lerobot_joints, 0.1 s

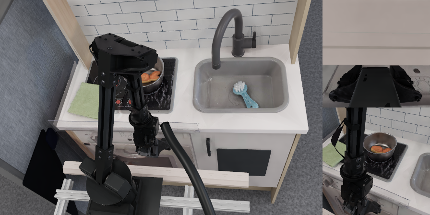R joints -24 31 71 161 30 -9, 165 -43 0, 33 3 -94, -4 100 2, 50. Camera -190 -255 764, 52 24 -82, 15 -97 -18
{"j1.pos": -23.9, "j2.pos": 31.0, "j3.pos": 71.2, "j4.pos": 161.1, "j5.pos": 30.2, "j6.pos": -8.7, "grip.pos": 99}

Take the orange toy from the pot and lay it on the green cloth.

{"j1.pos": -23.1, "j2.pos": 31.2, "j3.pos": 71.5, "j4.pos": 161.8, "j5.pos": 32.0, "j6.pos": -9.3, "grip.pos": 100}
